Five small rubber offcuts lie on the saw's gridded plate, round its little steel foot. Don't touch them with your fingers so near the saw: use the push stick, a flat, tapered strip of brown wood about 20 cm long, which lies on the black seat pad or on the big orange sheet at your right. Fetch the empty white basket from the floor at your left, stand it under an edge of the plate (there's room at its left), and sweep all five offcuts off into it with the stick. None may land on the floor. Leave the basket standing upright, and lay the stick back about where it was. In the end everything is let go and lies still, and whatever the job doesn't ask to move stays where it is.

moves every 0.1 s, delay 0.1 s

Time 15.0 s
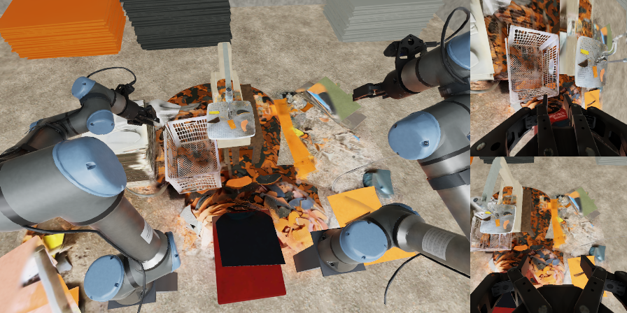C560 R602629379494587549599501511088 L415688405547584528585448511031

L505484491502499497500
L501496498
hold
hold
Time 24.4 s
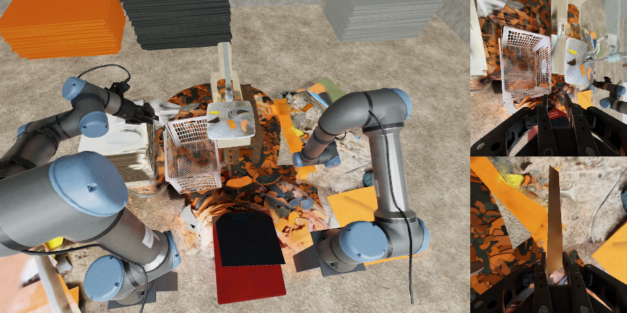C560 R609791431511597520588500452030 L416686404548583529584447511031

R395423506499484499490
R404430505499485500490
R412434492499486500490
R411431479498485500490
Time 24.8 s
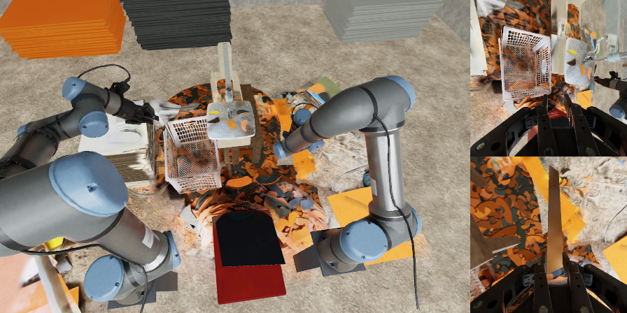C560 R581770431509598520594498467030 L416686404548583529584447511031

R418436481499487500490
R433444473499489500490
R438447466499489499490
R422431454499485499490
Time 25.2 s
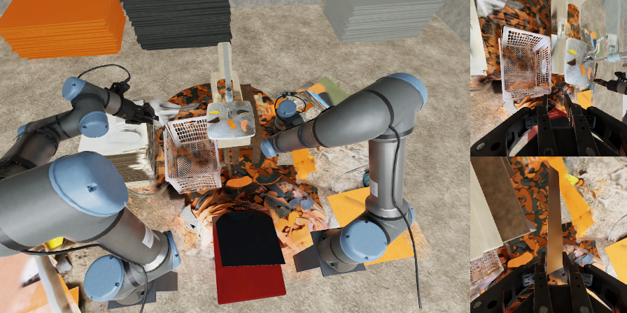C560 R550746421505598519599498484030 L416686404548583529584447511031

R441445458500488499490
R460460466500491500490
R477476478500494500490
R491490490
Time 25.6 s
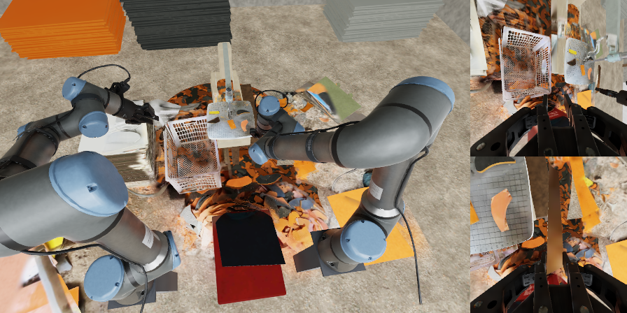C560 R533729408504598520600497497030 L416686404548583529584447511031

R498498497
hold
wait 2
R491498500499498500490
R475493501498492499490
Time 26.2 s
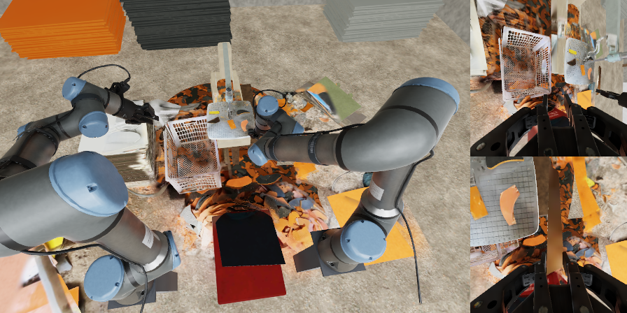C560 R531728408503598519600497499030 L416686404548583529584447511031

R467491502497490498490
R478495501498493498490
R493499501
hold
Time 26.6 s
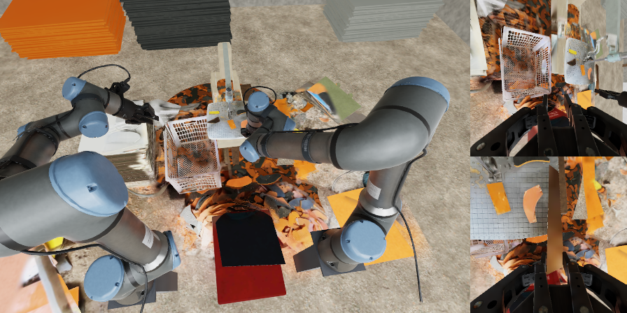C560 R524726408504598517600495507030 L416686404548583529584447511031

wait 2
R500507501
R500513501
R500517501
R501512500
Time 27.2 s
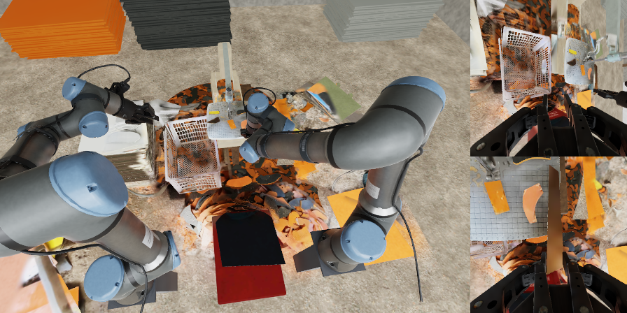C560 R524729408504598517600495507030 L416686404548583529584447511031

R501507500
R501503500
R498503500
R495502499
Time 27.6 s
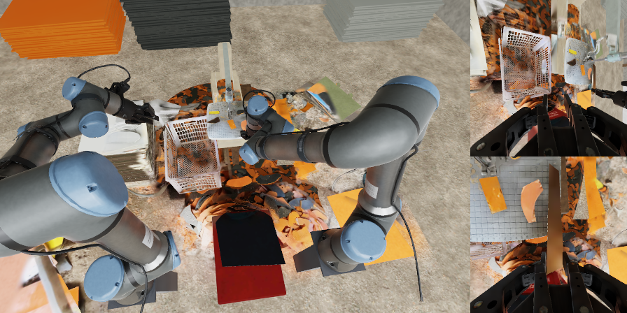C560 R523731408504598517600495507030 L416686404548583529584447511031

R490501497500499500490
R486500495
R484500495499499500490
R484500496
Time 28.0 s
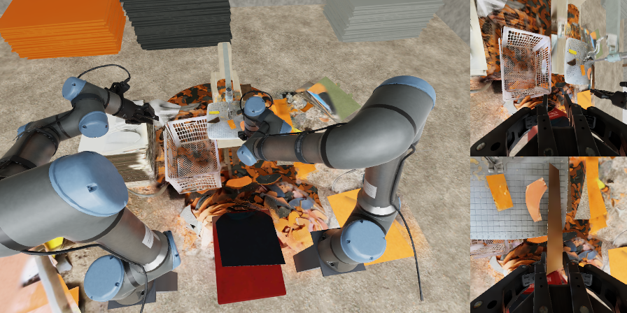C560 R519731407504598517600495508030 L416686404548583529584447511031

R484500496498499500490
R484501495
R484501495
R484501495499499500490
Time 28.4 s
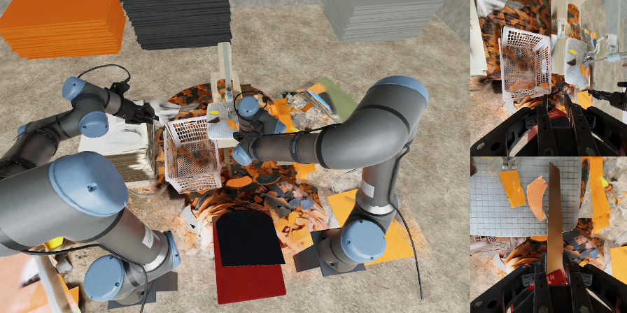C560 R514731405503599516600495509030 L416686404548583529584447511031

R484500495
R484500495
R484500495499499500490
R484500496
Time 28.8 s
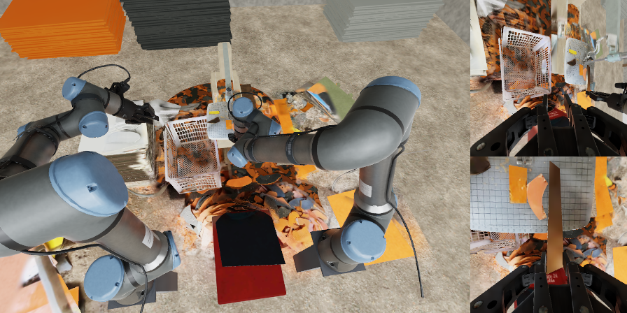C560 R508731404503599515599495510030 L416686404548583529584447511031

R484501496498499500490
R484501496
R483501497499498500490
R483500497
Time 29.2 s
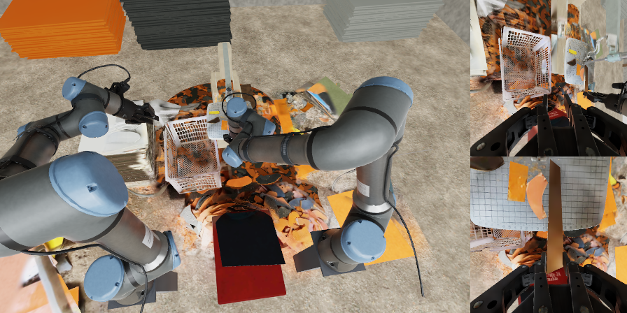C560 R503731402503599513599495511030 L416686404548583529584447511031

R483500498499498500490
R484500498498499499490
R484501498
R483501497499498500490
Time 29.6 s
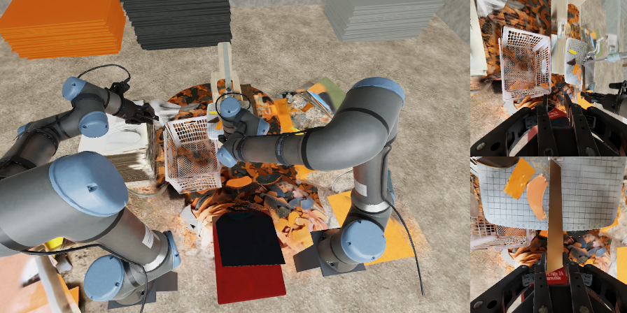C560 R496731402504599512599495513030 L416686404548583529584447511031

R483501498
R483500500499500500490
R483500501
R484500501499502500490
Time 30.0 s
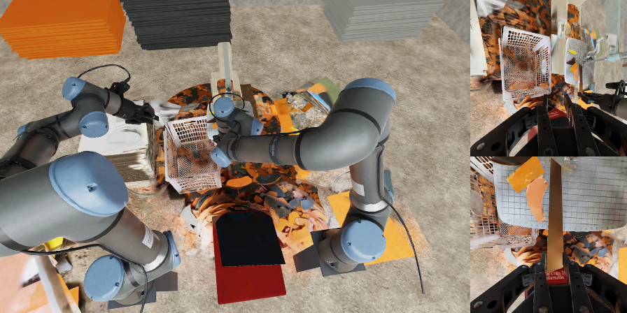C560 R491731402504599511599495513030 L416686404548583529584447511031

R484501501499502500490
R484501502499503500490
R483501502
R483501501499502500490
